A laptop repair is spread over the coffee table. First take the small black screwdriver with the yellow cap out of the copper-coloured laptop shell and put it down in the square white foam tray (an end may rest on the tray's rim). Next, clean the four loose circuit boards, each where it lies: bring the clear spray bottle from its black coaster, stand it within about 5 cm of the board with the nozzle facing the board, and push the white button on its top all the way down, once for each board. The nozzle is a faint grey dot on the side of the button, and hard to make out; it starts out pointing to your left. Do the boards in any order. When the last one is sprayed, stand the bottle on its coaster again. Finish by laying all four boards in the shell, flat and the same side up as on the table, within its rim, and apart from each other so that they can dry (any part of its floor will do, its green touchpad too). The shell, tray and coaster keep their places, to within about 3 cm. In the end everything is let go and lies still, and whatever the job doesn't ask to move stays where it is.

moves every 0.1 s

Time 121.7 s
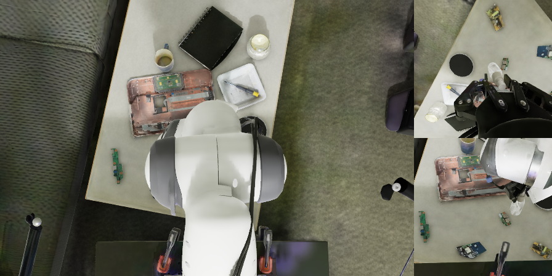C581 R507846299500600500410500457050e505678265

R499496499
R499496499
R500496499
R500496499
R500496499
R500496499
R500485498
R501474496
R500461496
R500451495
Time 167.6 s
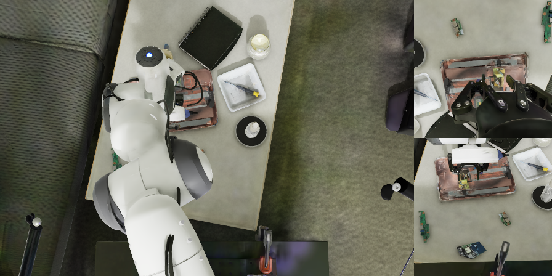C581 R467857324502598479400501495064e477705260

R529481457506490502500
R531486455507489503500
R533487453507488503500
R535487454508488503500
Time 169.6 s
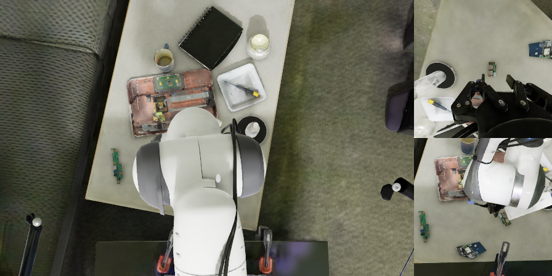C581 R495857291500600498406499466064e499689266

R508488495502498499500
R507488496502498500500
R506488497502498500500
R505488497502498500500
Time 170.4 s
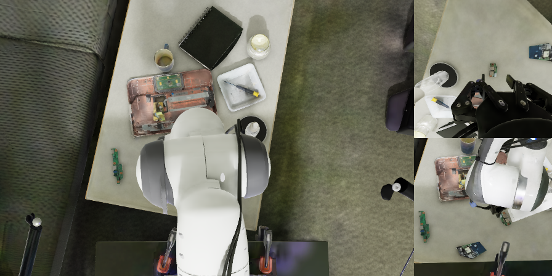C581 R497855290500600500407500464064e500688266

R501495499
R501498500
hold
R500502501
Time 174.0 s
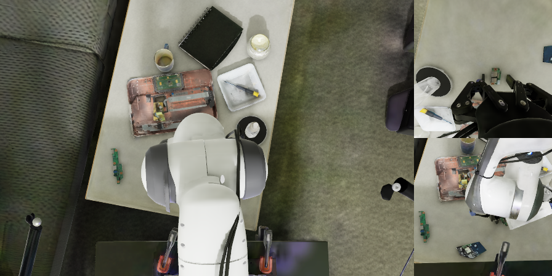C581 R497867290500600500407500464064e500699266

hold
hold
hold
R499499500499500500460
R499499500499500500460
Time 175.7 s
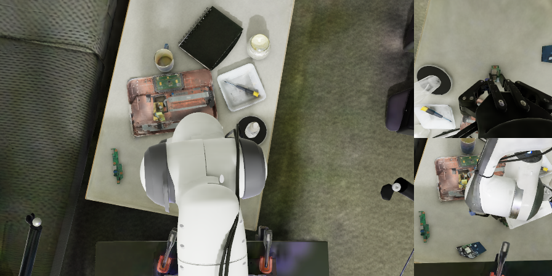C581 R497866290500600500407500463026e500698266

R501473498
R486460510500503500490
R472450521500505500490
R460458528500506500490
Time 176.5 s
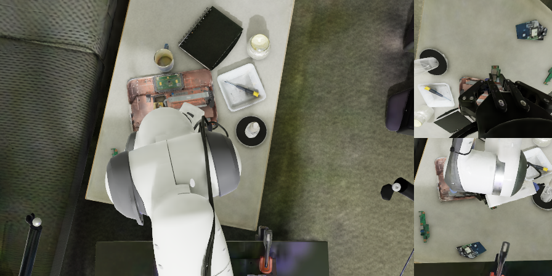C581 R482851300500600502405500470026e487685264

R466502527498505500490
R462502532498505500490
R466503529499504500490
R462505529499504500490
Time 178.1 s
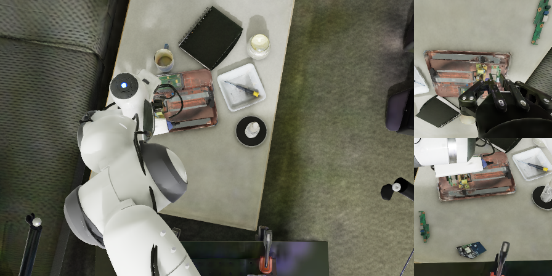C581 R451855324501600501401501484026e467699256

R486521507
R488519505
R489517504
R489516503
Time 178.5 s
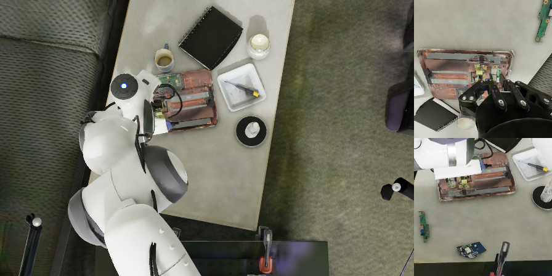C581 R450859325501600501401501484026e467704255

R489516503
R489513503
R490512502
R490511502
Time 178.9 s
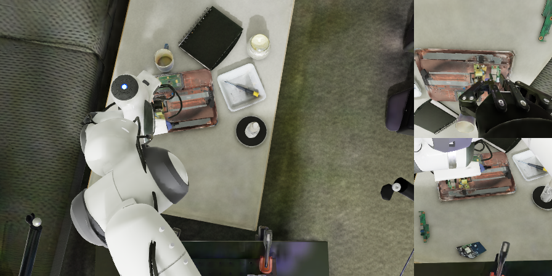C581 R450861325501600501401501484026e467706255

R490509502
R490508502
R490506502
R490506501
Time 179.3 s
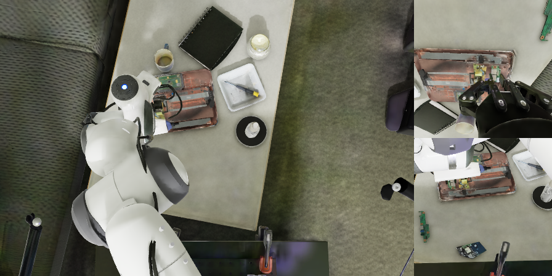C581 R450862325501600501401501484026e467708255

R491505501
R491505501
R491505502
R493504502
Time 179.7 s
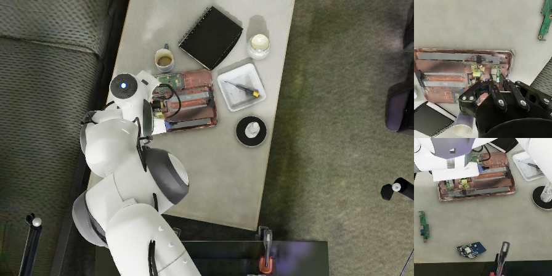C581 R448863325500600500401500485026e467709255

R496502502
hold
hold
hold
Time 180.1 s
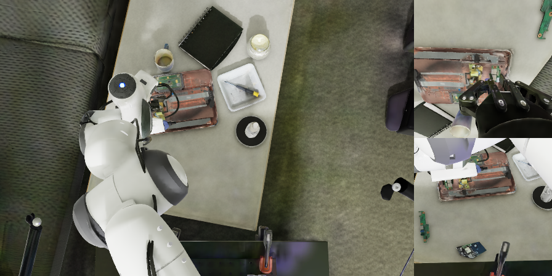C581 R447863326500600500401500485026e467710254

hold
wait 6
R500497498
R500495498
R500495498500500500514
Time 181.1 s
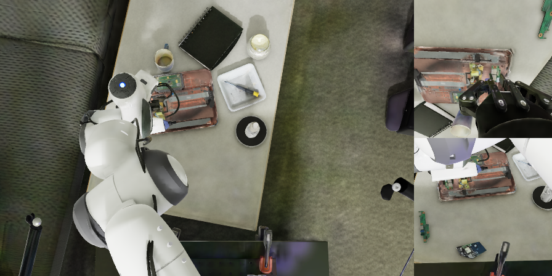C581 R448863326500600500401500485026e467710254

R500495498500500500510
R500495498500500500510
R500495498
R500495498
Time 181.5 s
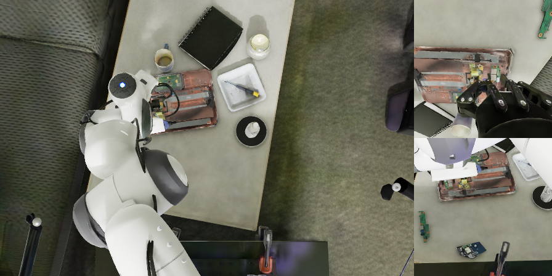C581 R448863326500600500401500485036e467710254

R500495498
R500496498
R500497498
hold
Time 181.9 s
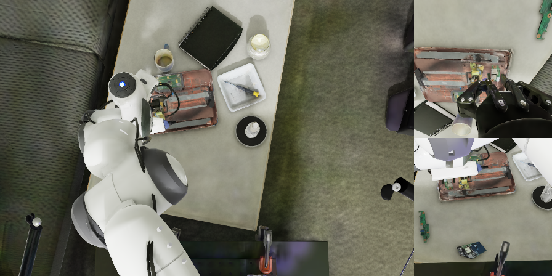C581 R448862325500600500401500485036e467709254

hold
hold
R499491501
R499481501
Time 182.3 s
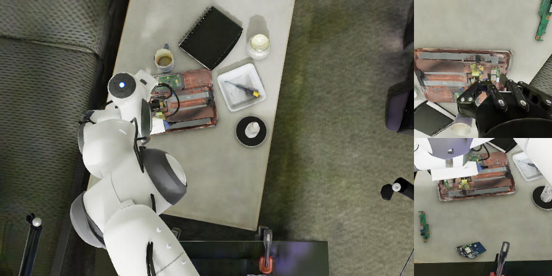C581 R448861325500600500401500485036e466707254

R496470495501500500528
R493462487500500500528
R494469487500500500525
R497479488500500500515
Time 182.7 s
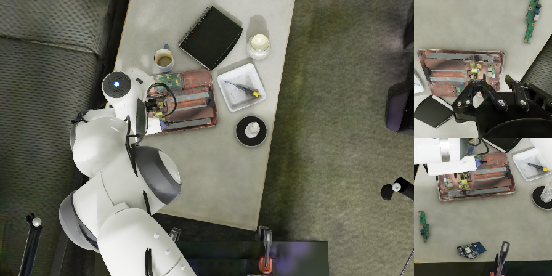C581 R446853323500600500401500484061e464699254

R501490493500500500505
R503497497
R503501500
R502501502
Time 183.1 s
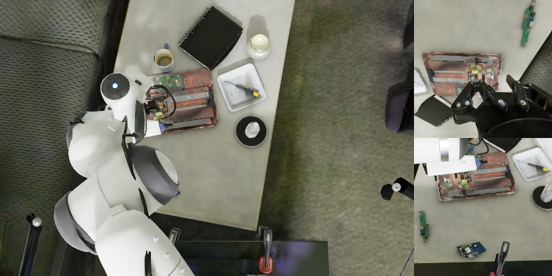C581 R446851321501600499401500484064e463695254

R501501503
R500500503
R499500503
R499500502
R499501502
R499501501
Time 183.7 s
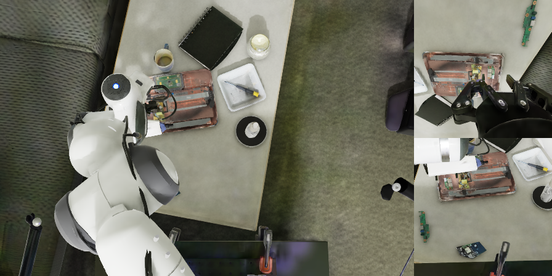C581 R447851321500600500401500484064e464695254

R498500501
R498500501
R499500502
R485504476497500500500e493496496
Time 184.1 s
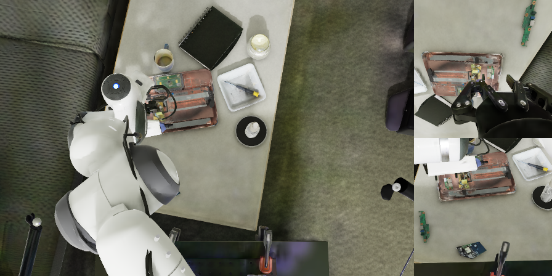C581 R446851321500600500401500484064e463695254

R459509419490501499500e477486485
R441510360483501498500e462475473
R453506377486500496500e465476474
R468498389489499494500e467474474
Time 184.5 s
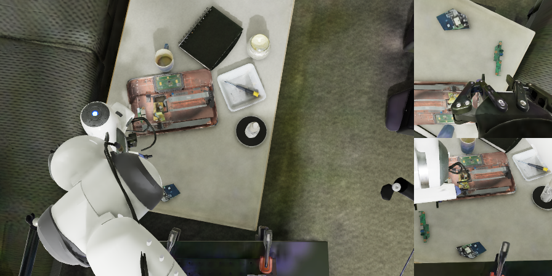C581 R429856290498599486401496484064e457693250

R493492437494500494500e481479483
R507490470497502495500
R514490492499502496500
R515492500500503497500
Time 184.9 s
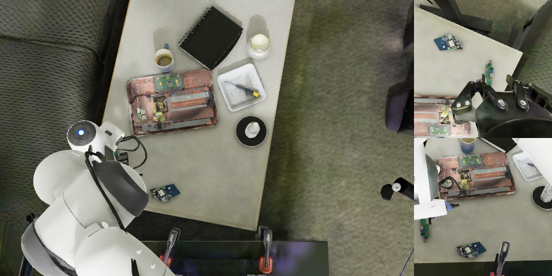C581 R426855279501598483401498483064e452689246

R513495500500502497500
R511497499500502497500
R508498498
R505498498
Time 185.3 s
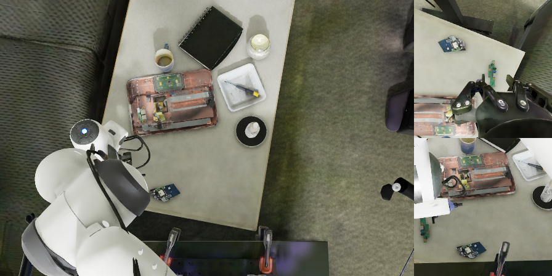C581 R429854279502598482401499485064e453688246

R502499499
hold
hold
hold
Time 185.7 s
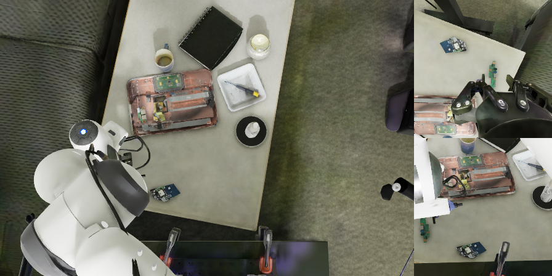C581 R429853279503598483401500485064e453688246

hold
hold
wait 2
R500511500
R499519500500499500500
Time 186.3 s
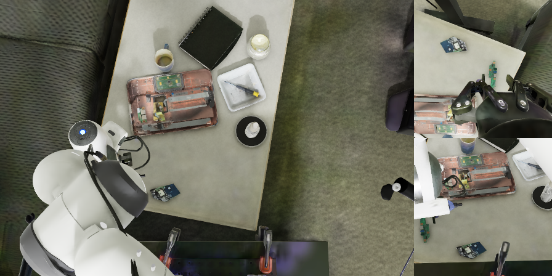C581 R430854279503598483401500485064e452688246

R499520500
R498525501
R497527503
R496527504
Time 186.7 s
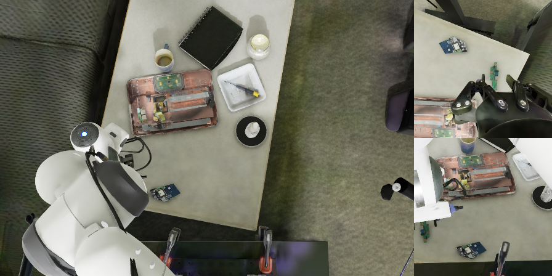C581 R430857278504598482401501484064e452691246

R495523505
R495522505
R495520505
R496519505
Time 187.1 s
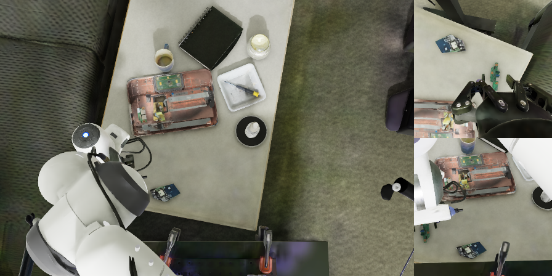C581 R430861278504598482401501484064e452694246

R496519505
R496519505
R496518504
R497516504
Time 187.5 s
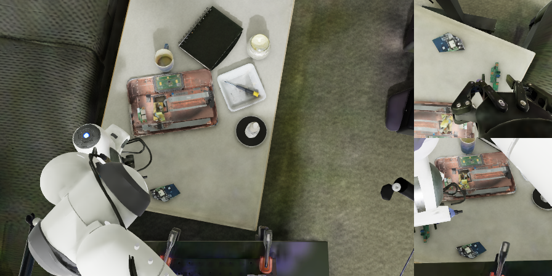C581 R430863278504598482401501484064e452697246

R497514504
R497512504
R497511504
R497510504
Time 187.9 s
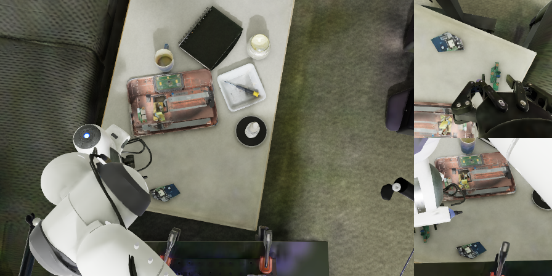C581 R430864278504598483401501484064e452698246

R497510504
R498509503
R499507502
R499505501
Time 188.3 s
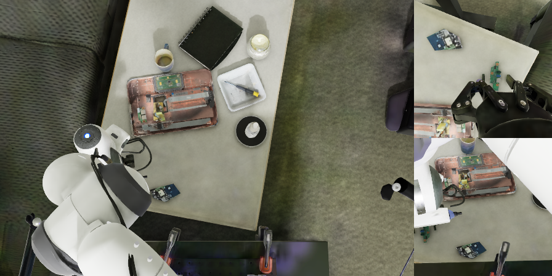C581 R429866279504598483401501484064e452700245

R499502501
hold
R500498500
R500497499
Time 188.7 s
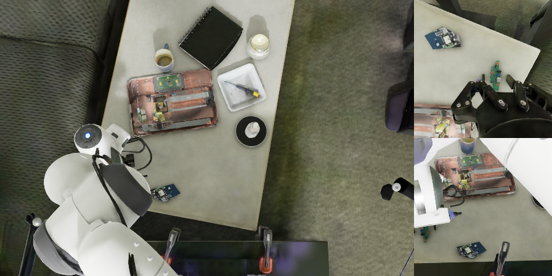C581 R429867279503599483401501484064e452701246

R500498499
R500498498
R500498498
R499498498
R500498498
R500498498
R500498498499500500460
R500498498499500500460
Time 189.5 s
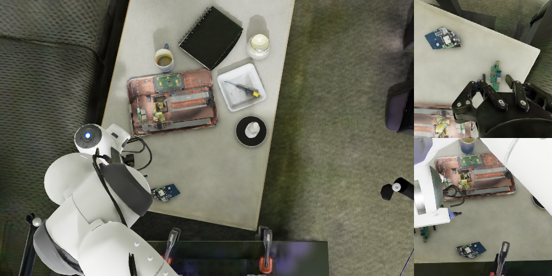C581 R429867279503599483401500484055e453701246

R500498499499500500460
R503499499499500500460
R505500498499500499460
R504500497499499499471
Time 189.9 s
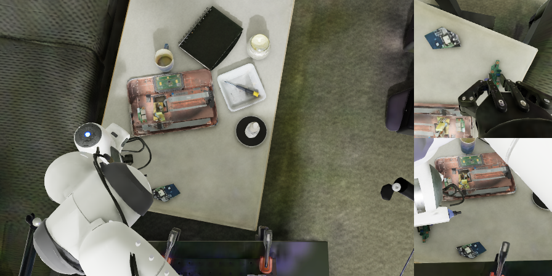C581 R429866280502599483401500485028e453700246

R503498497499499500472
R503498497499499500472
R503498497499499500472
R503498497
R502498497
R502498497
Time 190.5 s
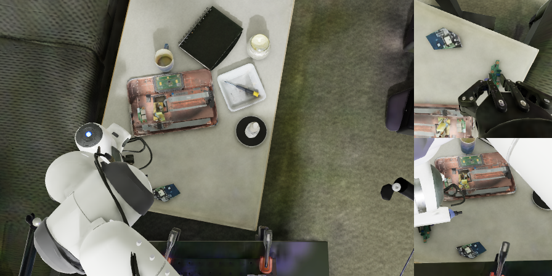C581 R430866279503598483401500485028e453700246

R500498498
R499488499
R498477500
R507462508
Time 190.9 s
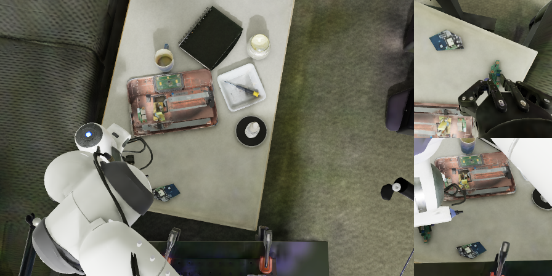C581 R430863279503598482401500484028e454697247

R517450515
R529457522
R538468527
R543481529
